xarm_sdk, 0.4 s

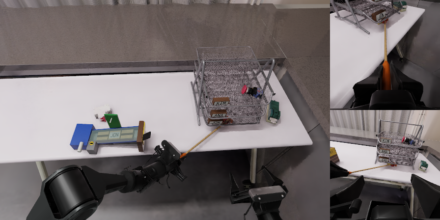R 185 -282 159, 97 7 -22, 10 -99 13, 100. L 291 -88 45, 50 -67 -55, -80 -60 0, 15. Camera 7 -2 773, 57 -4 -82, -4 -100 1
right.set_servo_cartesian([184.7, -282.0, 159.2, 149.0, -75.2, 36.0])
right.set_gripper_position(850)
left.set_servo_cartesian([291.1, -88.3, 45.1, 179.9, -56.7, -52.7])
left.set_gripper_position(130)

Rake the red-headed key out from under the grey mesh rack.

right.set_servo_cartesian([184.7, -282.0, 159.2, 148.8, -75.2, 36.2])
left.set_servo_cartesian([278.5, -53.3, 36.0, 179.9, -54.9, -52.9])
left.set_gripper_position(0)
